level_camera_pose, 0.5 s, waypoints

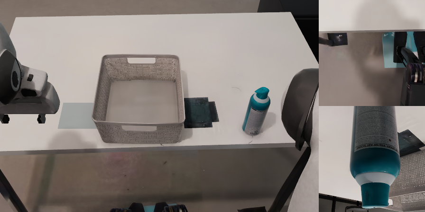R 401 713 702, -69 44 58, -64 0 -77, 77. L -343 656 556, 0 100 0, 100 0 0, 78. Camera 948, 0 74 67, 100 0 0
R600678426431544558436500423077 L414664389500600500600500500078

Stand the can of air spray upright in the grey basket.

R601678426431543558436500423078 L414664388501600500600499500078
